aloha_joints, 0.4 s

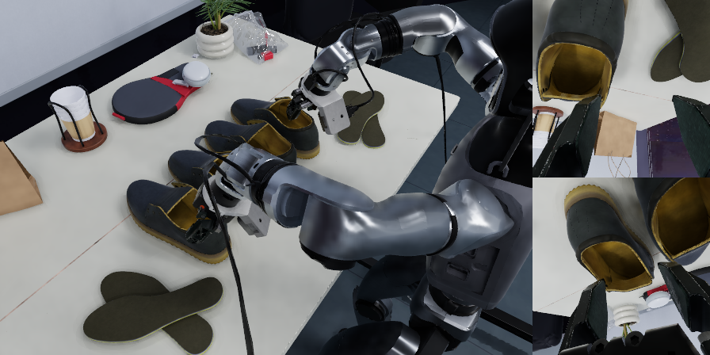R joints -111 -42 99 16 -12 -21 67, 367 -78 139, 43 -16 -89, 32 95 -2, 47. L joints -122 76 -126 5 24 -27 -43, 348 257 127, 47 22 -85, -43 90 -1, 54. Camera 19 521 662, 41 -56 -72, -81 -59 0
[-2.138, 1.332, -2.206, 0.085, 0.414, -0.469, -0.751, 0.66, -1.931, -0.736, 1.726, 0.282, -0.201, -0.365, 1.168, 0.58]

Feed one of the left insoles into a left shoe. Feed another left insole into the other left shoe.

[-2.095, 1.377, -2.222, -0.040, 0.191, -0.157, -0.990, 0.90, -1.881, -0.837, 1.746, 0.096, -0.129, 0.009, 1.290, 0.73]
